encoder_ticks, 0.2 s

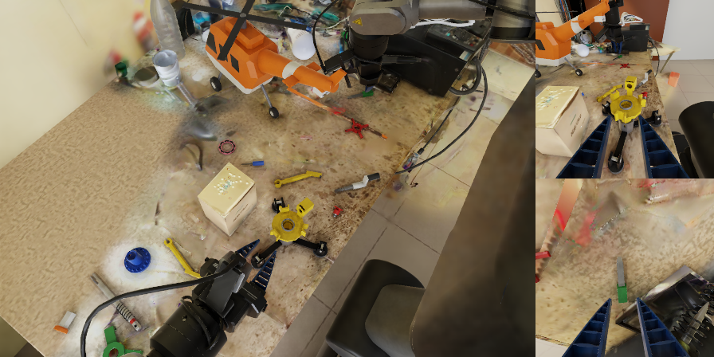R joints -27 -59 31 -69 129 -77 56, 313 -501 49, -9 -23 -97, 70 -71 10, 31. L joints -19 53 -48 -82 -36 -58 30, 259 79 147, -1 -97 -26, -100 0 1, 33. Camera 156 215 733, 27 -40 -88, -82 -57 0
1743,1375,2401,1257,3518,1177,2684,31,1826,2650,1506,1117,1638,1385,2393,33

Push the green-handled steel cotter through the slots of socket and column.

1737,1390,2407,1285,3522,1186,2666,31,1826,2650,1506,1117,1638,1385,2393,34
